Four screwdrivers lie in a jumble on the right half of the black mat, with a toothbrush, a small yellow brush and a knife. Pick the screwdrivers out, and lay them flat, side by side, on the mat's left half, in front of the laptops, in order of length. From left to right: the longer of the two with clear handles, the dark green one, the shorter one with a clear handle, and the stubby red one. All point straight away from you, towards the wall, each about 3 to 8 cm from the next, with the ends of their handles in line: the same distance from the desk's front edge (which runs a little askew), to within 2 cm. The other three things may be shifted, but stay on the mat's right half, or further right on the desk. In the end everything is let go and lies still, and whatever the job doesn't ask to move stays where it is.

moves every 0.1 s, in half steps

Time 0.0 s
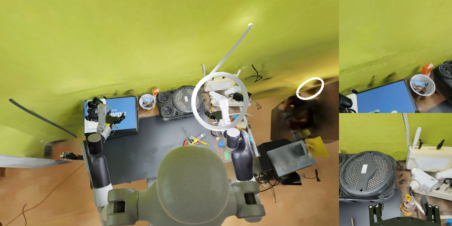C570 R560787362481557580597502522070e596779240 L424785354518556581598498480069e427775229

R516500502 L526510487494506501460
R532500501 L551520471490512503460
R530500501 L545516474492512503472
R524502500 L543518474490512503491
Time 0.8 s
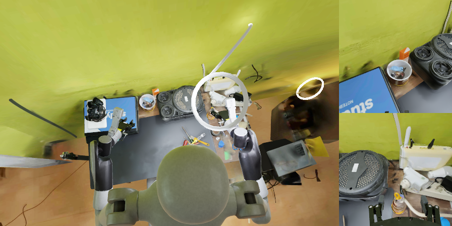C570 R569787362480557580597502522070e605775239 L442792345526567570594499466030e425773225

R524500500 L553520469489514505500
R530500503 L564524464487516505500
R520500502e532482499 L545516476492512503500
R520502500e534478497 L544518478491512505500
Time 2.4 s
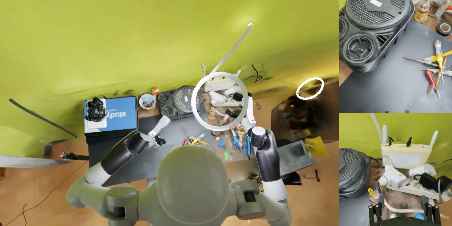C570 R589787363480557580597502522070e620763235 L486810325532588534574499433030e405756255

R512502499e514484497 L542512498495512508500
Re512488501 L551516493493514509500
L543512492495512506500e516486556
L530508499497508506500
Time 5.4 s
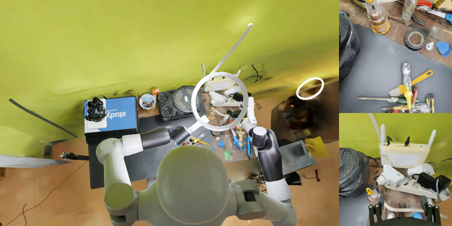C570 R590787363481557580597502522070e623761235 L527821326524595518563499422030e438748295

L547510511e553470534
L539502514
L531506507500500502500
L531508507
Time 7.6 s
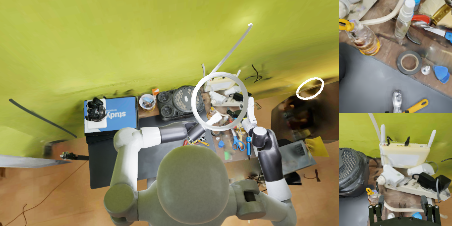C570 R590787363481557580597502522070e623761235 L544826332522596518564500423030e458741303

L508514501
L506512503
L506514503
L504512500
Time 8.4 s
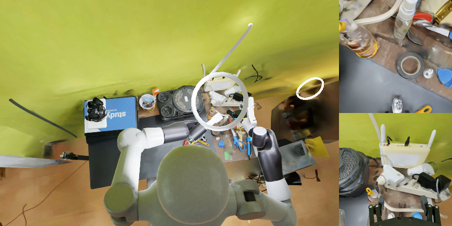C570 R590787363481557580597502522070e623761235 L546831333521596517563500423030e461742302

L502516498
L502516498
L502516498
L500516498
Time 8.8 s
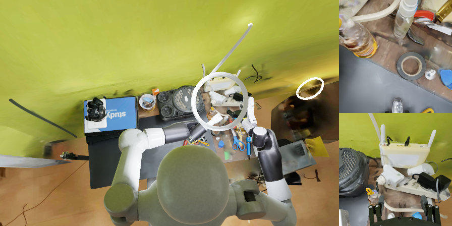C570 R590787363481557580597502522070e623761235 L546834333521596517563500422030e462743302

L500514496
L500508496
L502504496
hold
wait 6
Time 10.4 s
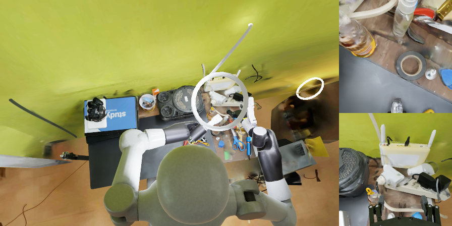C570 R590787363481557580597502522070e623761235 L546835332521596516563500423019e461743301

L494436499502502498490
L472432499507514493490
L449450491507522491490
L439468490507520495490
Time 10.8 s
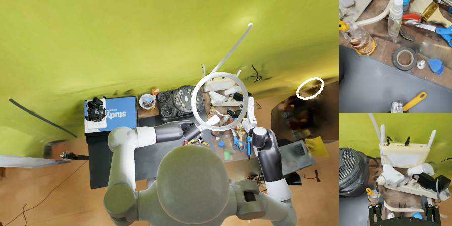C570 R590787363481557580597502522070e623761235 L540824330527595517555499416019e450738303

L437480488507524493490
L431490483505528490490
L435498487505522492490
L437498488504522496490
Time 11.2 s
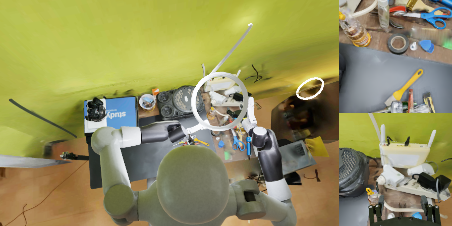C570 R590787363481557580597502522070e623761235 L529823326536592515538499408019e434732302

L432498481502526496490
L433498487502522498490
L431498487502522500490
L431496483500528500490
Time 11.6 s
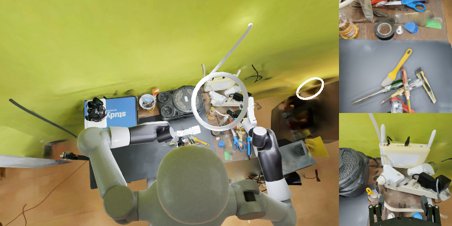C570 R590787363481557580597502522070e623761235 L518823322540591509523500403019e425726300

L431498487500524502490
L433496489502524502490e456472479
L429496483502528502490e456474475
L433498483500524502490
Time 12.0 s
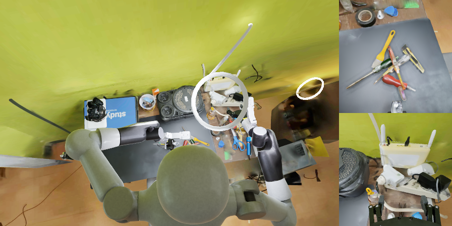C570 R590787363481557580597502522070e623761235 L503823318540592500500499400019e415718296

L433498485502522504490
L431498485502526504490
L435498485500524502490
L435496487502524502490
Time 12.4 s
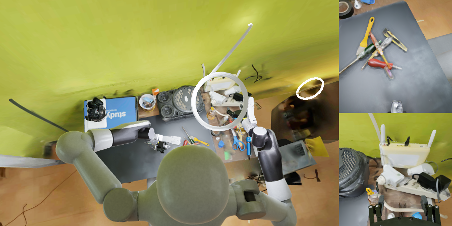C570 R590787363481557580597502522070e623761235 L490823314538592492482499402019e410713292

L429498485502526502490e463490466
L435498485502524502490e463498464
L439498484500522502490
L436496481500526500490
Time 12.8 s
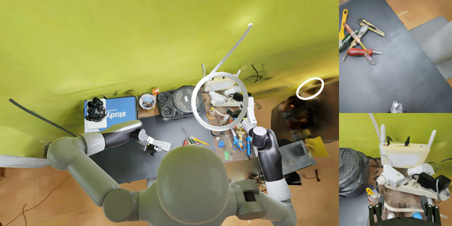C570 R590787363481557580597502522070e623761235 L477823309534593486462499407019e404711286

L437496486502524500490e468500463
L433498487502522500490e464508456
L436498481500524498490
L437500484500522500490
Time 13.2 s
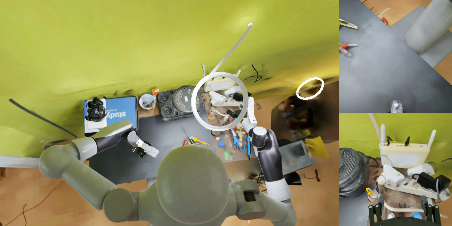C570 R590787363481557580597502522070e623761235 L464823305531593480446500416019e398711278

L435498485500524500490
L431498485498526498490e474512459
L435498487500522498490e476518457
L439500484500522498490
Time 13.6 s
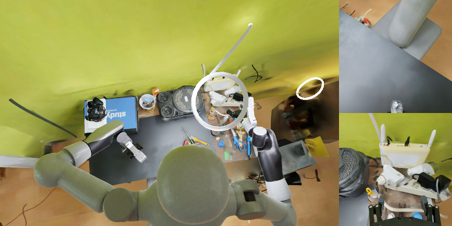C570 R590787363481557580597502522070e623761235 L452823302528593474432500426019e394712272

L436500481498526498490
L437500486498524500490
L435498485500522500490
L433498483500526498490e485508468
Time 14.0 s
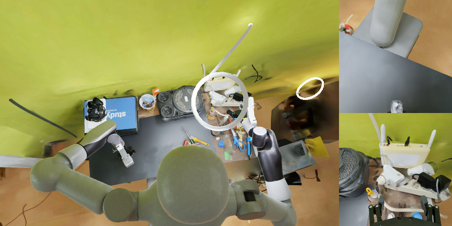C570 R590787363481557580597502522070e623761235 L437823297522592467418500443019e392711268

L437498486498524498490e487510471
L439500484498522498490
L433500483500526500490
L445500486500520500490
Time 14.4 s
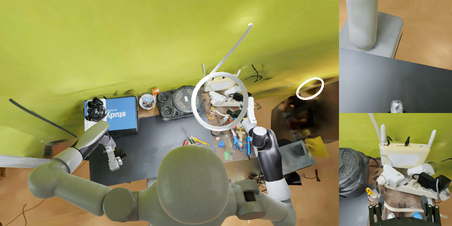C570 R590787363481557580597502522070e623761235 L424823293516591462408499460019e390712263

L447500485498520498490
L438500482498526498490
L453500485498516500490
L459506488500514500490
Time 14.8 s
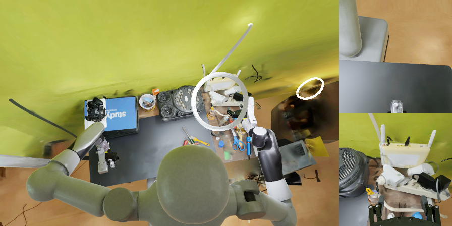C570 R590787363481557580597502522070e623761235 L413823290510591459403499475019e389713261

L451512489500520498490
L463510488498514498490
L479518494500508500490
L482526496500508500490
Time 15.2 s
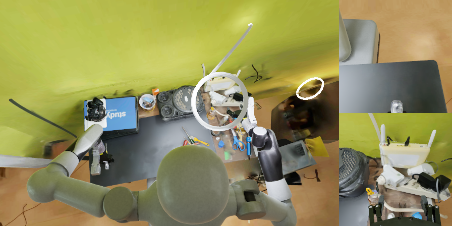C570 R590787363481557580597502522070e623761235 L406827287506590458401499485019e389714260

L484526494498506500490
L492516497
L498516500
L502516504
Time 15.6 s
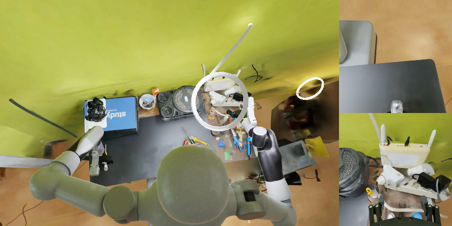C570 R590787363481557580597502522070e623761235 L404831286505590457401499487019e389716262

L502516504
L502514504502502498490e506496517
L502514504e506494519
L499512506
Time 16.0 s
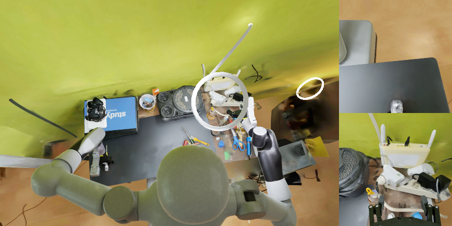C570 R590787363481557580597502522070e623761235 L404834286505590457401500488019e390717264

L501512506
L502508502
hold
hold
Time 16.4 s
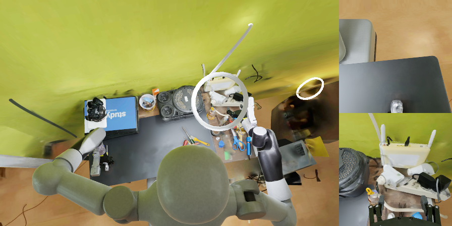C570 R590787363481557580597502522070e623761235 L404835287505590457401500488019e391717265

hold
L502500502500498500514
L500500502500498500510
L498500500500500500508
hold
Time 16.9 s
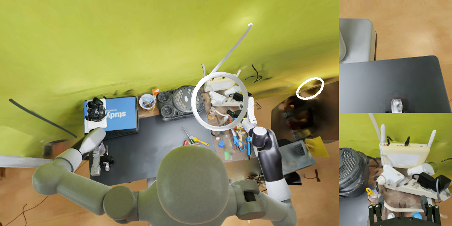C570 R590787363481557580597502522070e623761235 L404835287505590457401500487028e391717265

hold
hold
L506468501
L510438503
L532444519506496501500
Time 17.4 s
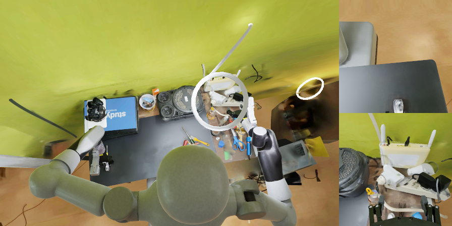C570 R590787363481557580597502522070e623761235 L406828287505590457401500487028e390714263

L553464528508494501500
L563472529506494501500
L538482520
L540492520504498500500
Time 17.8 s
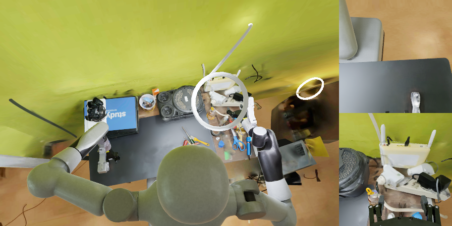C570 R590787363481557580597502522070e623761235 L416824291507591460402500482028e390711264

L556498524506494501500
L571498529506496501500e510510523
L546498519e507512513
L551500517504496500500
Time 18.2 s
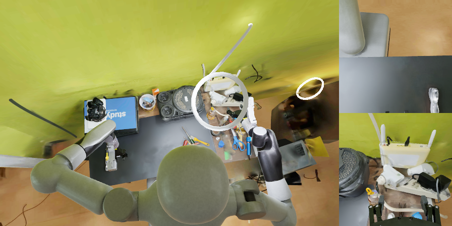C570 R590787363481557580597502522070e623761235 L426823295507593463402500480028e392712268

L560500522506492501500
L572496527506494501500
L546498519
L548498519502498500500
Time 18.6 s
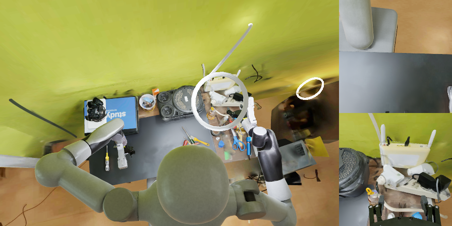C570 R590787363481557580597502522070e623761235 L437823299508594466403500475028e394713273

L560500522504494500500
L571498529506494501500
L549498517
L549498517504498500500
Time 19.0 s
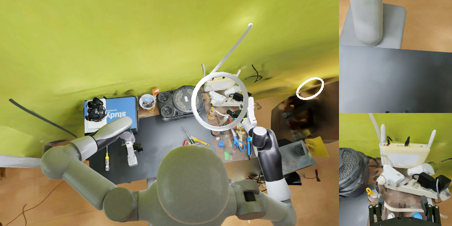C570 R590787363481557580597502522070e623761235 L449823304509595470404500470028e399714280

L560500522504494502500
L574498528506494503500
L548498519
L547498517504498500500
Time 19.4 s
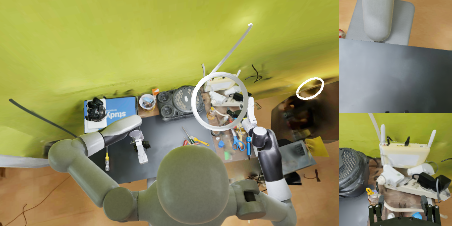C570 R590787363481557580597502522070e623761235 L460823308509596473406499467028e404715286

L558500522504494500500
L574498528504494500500
L549498517
L549498517504496500500
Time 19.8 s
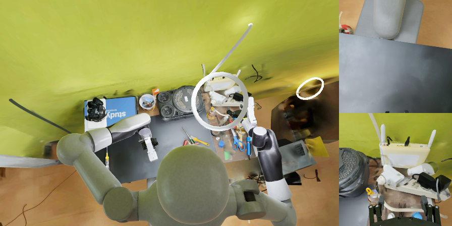C570 R590787363481557580597502522070e623761235 L471823313510597476407500463028e410717292

L558500524506492503500
L574498528506494503500
L549498517
L549498517502498500500
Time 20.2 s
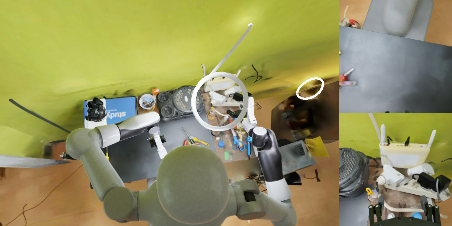C570 R590787363481557580597502522070e623761235 L482823317509597479409500459028e418718298

L558500524504494502500
L570498525506494503500e557498534
L570498523504494500500e559498530
L567498529506494503500
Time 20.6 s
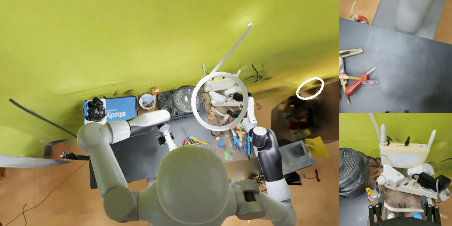C570 R590787363481557580597502522070e623761235 L495823322509598482411500455028e428719303

L556498526506494503500
L560498520504496502500
L566500523504494502500
L553500515
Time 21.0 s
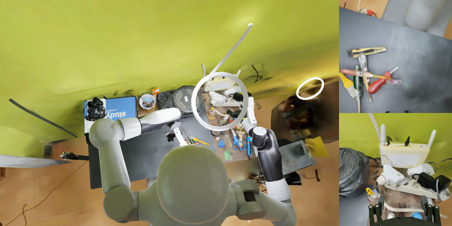C570 R590787363481557580597502522070e623761235 L507823326508599486412500452028e439721307

L547502515502496500500
L550504519504494502500e555500512
L545500513e545496509
L533502515504498502500
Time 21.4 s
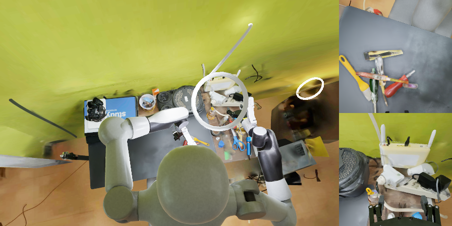C570 R590787363481557580597502522070e623761235 L515824329507599488414500449028e447721308

L530504517502494502500
L533504509
L525502507
L519500506502498500500
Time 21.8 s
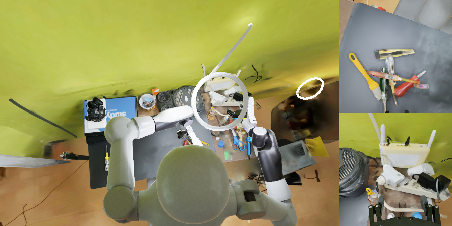C570 R590787363481557580597502522070e623761235 L520825332507599489415500447028e453723309

L518500504
L518500504
L518500506500498500500
L516500504
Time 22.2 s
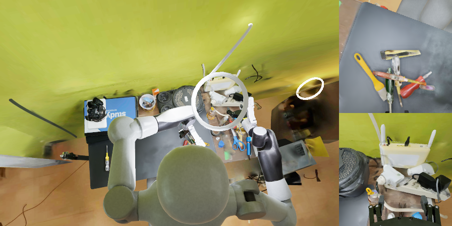C570 R590787363481557580597502522070e623761235 L523825333506599490416500446028e456723309

L516500504502498500500
L514500503
L510500503
L506500501
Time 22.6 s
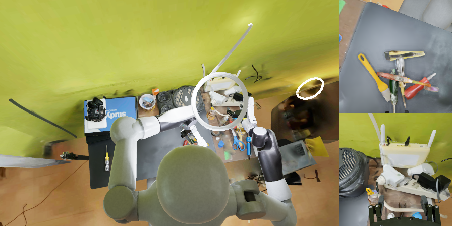C570 R590787363481557580597502522070e623761235 L525825334506599490416500445028e458724308

hold
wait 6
L502504500500500500495
L504510498500500500495
L506514497
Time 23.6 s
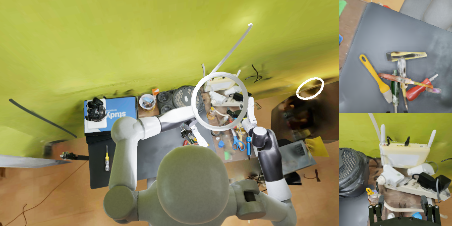C570 R590787363481557580597502522070e623761235 L526826333507599491416500445024e459725308

L505514494
L505514494
L504514496
L502510498
